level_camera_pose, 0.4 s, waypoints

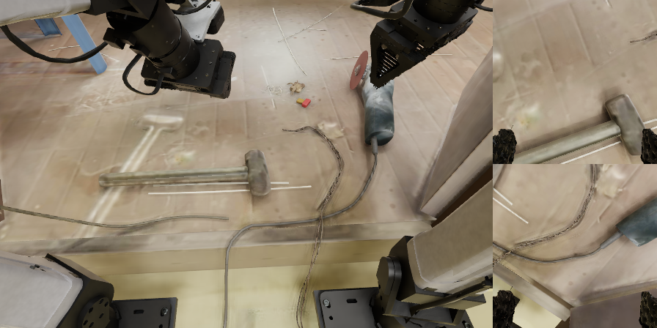R 210 239 369, -13 98 16, 78 0 63, 79. L -78 276 387, 18 85 50, 95 -2 -31, 80. Camera 483, -2 78 63, 100 3 0
R552560342487598516578500563079 L481569347518585550595498469080

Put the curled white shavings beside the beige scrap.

R552560342487598516578500563080 L475568337513587548596500473080
